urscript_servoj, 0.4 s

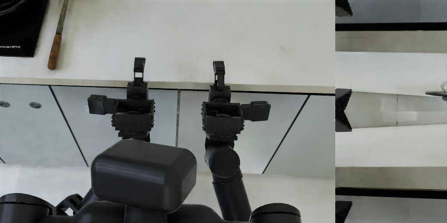R joints -5 -6 19 -123 -85 -19 -59, 553 -153 354, 90 1 -44, -44 0 -90, 82. L joints -13 4 -37 -114 76 -36 61, 553 66 353, 90 0 -44, 44 1 90, 82. Camera -124 -40 1323, 49 2 -87, 5 -100 0
servoj([-0.0909, -0.0976, 0.3264, -2.1549, -1.4818, -0.3272, -1.0338]) # right
rq_move(0) # right
servoj([-0.2266, 0.0637, -0.6545, -1.9968, 1.3291, -0.6269, 1.0596]) # left
rq_move(0) # left

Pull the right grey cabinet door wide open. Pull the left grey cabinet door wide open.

servoj([-0.1671, -0.1750, 0.3910, -2.0836, -1.5454, -0.4280, -1.0099]) # right
servoj([-0.3107, 0.1153, -0.7069, -1.9301, 1.4051, -0.7050, 1.0334]) # left
